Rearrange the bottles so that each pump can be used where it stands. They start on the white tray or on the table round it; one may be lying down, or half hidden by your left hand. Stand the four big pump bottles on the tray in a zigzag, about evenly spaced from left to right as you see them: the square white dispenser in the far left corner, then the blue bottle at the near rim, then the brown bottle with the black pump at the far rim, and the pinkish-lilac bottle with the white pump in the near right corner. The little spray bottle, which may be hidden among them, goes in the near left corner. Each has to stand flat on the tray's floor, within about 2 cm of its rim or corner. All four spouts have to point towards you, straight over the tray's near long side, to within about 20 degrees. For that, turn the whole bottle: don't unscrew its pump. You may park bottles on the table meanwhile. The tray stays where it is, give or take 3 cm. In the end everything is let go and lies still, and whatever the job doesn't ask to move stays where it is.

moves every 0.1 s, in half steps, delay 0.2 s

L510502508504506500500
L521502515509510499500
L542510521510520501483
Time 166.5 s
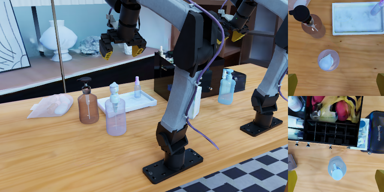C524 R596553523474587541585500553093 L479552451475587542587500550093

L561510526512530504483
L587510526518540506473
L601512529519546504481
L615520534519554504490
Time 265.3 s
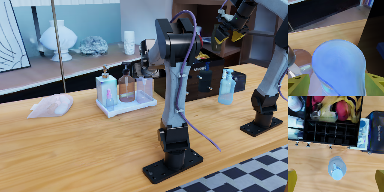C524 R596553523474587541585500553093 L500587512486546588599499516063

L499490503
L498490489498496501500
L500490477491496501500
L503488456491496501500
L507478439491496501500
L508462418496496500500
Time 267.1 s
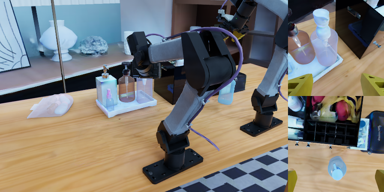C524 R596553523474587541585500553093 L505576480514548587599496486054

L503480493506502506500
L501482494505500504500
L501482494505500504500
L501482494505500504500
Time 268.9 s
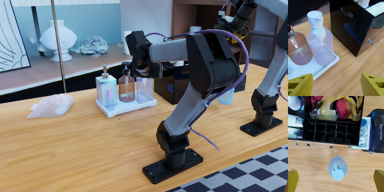C524 R596555522473587541585501552088 L506574477518546587598498481054

R509528485527534509478
R512532485532542510483
R512536485536548513486
R515538486540554515494
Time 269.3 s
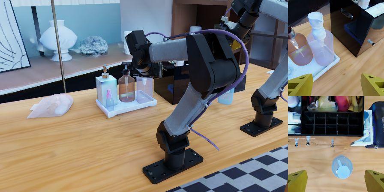C524 R596563515475583550590501543059 L506573477517546587598498481054

R516532492540556515500
R520528495540558515500
R523522500539558513500
R527522498538556512500
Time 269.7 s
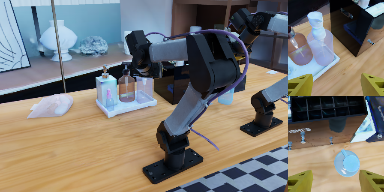C524 R596573508482574565596499528053 L506573477517546587598498481054

R538524493535554504500
R550528485534550498500
R551526487533544496500
R554522488534540493500
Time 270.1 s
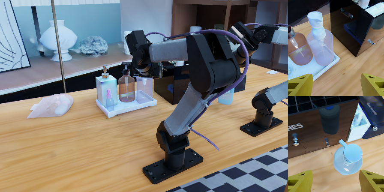C524 R597579504490566575599499513053 L506573477518546587598498481054

R548516494532532492500
R542514495533526489500
R539512499529520486500
R537506498528516488500
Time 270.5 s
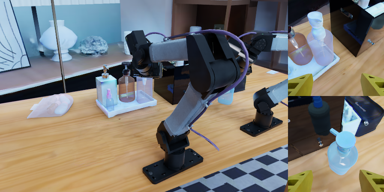C524 R599585501500556583600498501053 L506573477518546587598498481054

R534498502524514490500
R530494503521510489500
R519490504515508498500
R509488504510506505500
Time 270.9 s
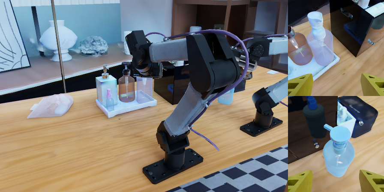C524 R601587500504550586600499496053 L506573477518546587598498481054

R509488504509506504500
R509488504508504502500
R509488504509504499500
R509488504508502497500
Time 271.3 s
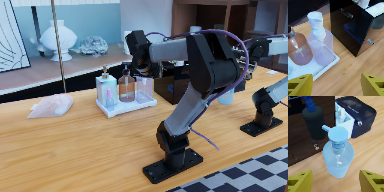C524 R601587500504550587600502494053 L506573477518546587598498481054

R509488504508502497500
R509488504508502497500
R509488504508502497500
R509488504508502497500
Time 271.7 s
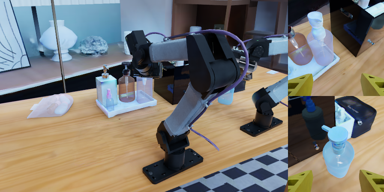C524 R601586500504550587600502494053 L506573477518546587598498481054

R509488504508502497500
R509488504508502497500
R509488504507502496500
R509490504507502496500
R508494502504502495500
R508494502504500495500
R508496502
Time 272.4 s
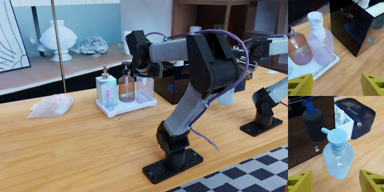C524 R601586501504548588600503493053 L506573477517546587598498481054

R507496500
R506498501503500493500
R506498501503500493500
R506498501502500492500
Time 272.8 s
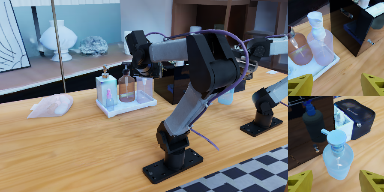C524 R601585501504547588600504494053 L506573477517546587598498481054

R506498501503500493500
R506498501502500492500
R506498501500500493500
R506500501500500493500
R506500501500500493500
R506500501501500494500
R506500501501500494500
R505504504
R504510507499500498500
R500516512
R499522517496500500500
R494526528
R489526535496496500500
R484526543498492501500
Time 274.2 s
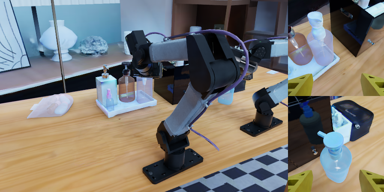C524 R603586503506547588599505490053 L506573477517546587598498481054

R477524547500488500500
R475520546501486502500
R472516546502484503500
R470518542501484502500
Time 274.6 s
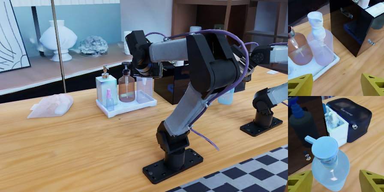C524 R605591509510547588599503487053 L506573477517546587598498481054

R471522537498484501500
R471518530498484501500
R474516523498486501500
R477510516499488503500
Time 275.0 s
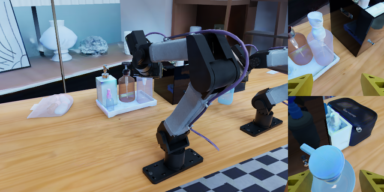C524 R604594514508548588599502489053 L506573477517546587598498481054

R479506511499490503500
R489504505500494500500
R498502501499498498500
hold
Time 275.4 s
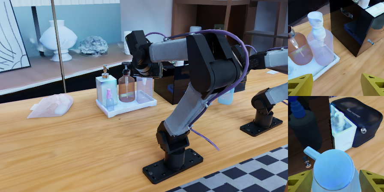C524 R603594515507547588600502491053 L506573477517546587598498481054

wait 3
R492500503499496498460
R485500502500494500460
R485500502500494500467
R486500504500496500477
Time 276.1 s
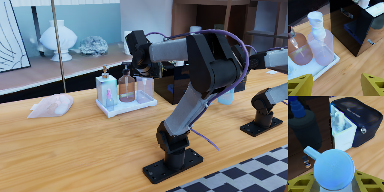C524 R603594515507548588600501492023 L506573477517546587598498481054

R489500505500496500478
R489498505500496500478
R489484505501498502490
R490468506
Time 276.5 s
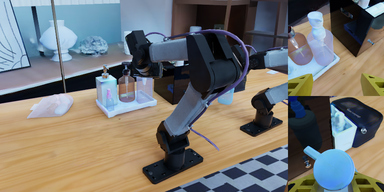C524 R603594516507547588600501492023 L506573477517546587598498481054

R490458506
R490448506
R492456503
R494468501
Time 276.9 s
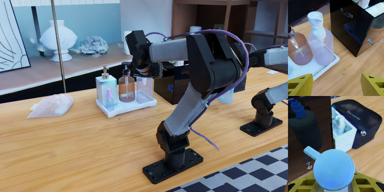C524 R602590516507547588600501492023 L506573477517546587598498481054

R499486498502500499490
R502498499
R503496501
R501496502
